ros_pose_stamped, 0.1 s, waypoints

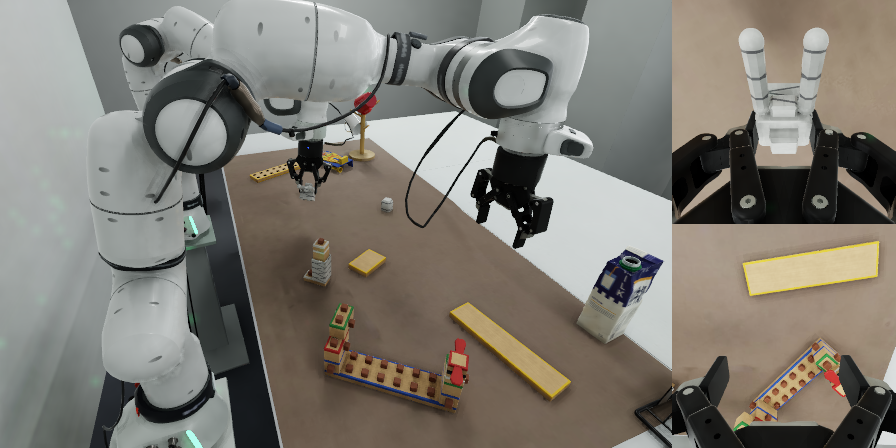R 608 -477 278, -1 0 -100, 7 -100 0, 87. L 397 97 136, -11 -4 -99, -89 44 8, 45. Camera 146 -903 647, 28 80 -53, 95 -33 0
right_pose: {position: {x: 0.6084, y: -0.4766, z: 0.2779}, orientation: {x: -0.999, y: -0.034, z: 0.005, w: 0.000}}
right_gripper: {position: 0.0872}
left_pose: {position: {x: 0.3966, y: 0.0971, z: 0.1362}, orientation: {x: 0.527, y: -0.848, z: -0.010, w: 0.058}}
left_gripper: {position: 0.0449}

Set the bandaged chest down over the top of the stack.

right_pose: {position: {x: 0.6093, y: -0.4764, z: 0.2773}, orientation: {x: -0.999, y: -0.033, z: 0.003, w: -0.001}}
right_gripper: {position: 0.0876}
left_pose: {position: {x: 0.3827, y: 0.0292, z: 0.1525}, orientation: {x: 0.314, y: -0.947, z: 0.070, w: 0.005}}
left_gripper: {position: 0.0048}
